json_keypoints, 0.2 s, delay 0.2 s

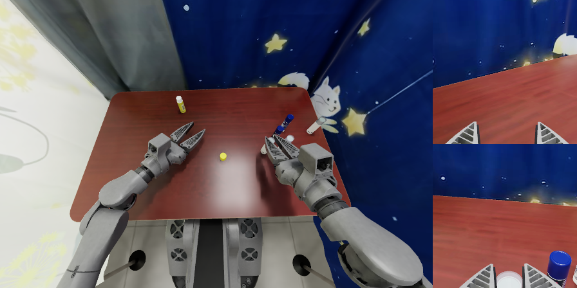R 354 -215 116, 87 18 -46, 21 -98 0, 24. L 440 52 58, 79 -56 -26, -58 -81 0, 50. Base. Camera 128 -35 563, 43 2 -90, -1 -100 -2
{"right": {"points": [250.1, -236.9, 172.2, 349.6, -193.7, 116.4, 358.6, -236.3, 116.5]}, "left": {"points": [345.4, 119.4, 88.2, 419.3, 23.5, 57.4, 460.1, 80.4, 57.7]}, "base": [0.0, 0.0, 0.000]}

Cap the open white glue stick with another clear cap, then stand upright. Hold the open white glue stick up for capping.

{"right": {"points": [215.1, -274.5, 171.9, 319.8, -254.7, 115.8, 321.7, -274.6, 115.9]}, "left": {"points": [352.0, 135.8, 87.5, 433.0, 45.3, 57.1, 469.8, 106.4, 57.1]}, "base": [-0.2, -0.1, 0.000]}
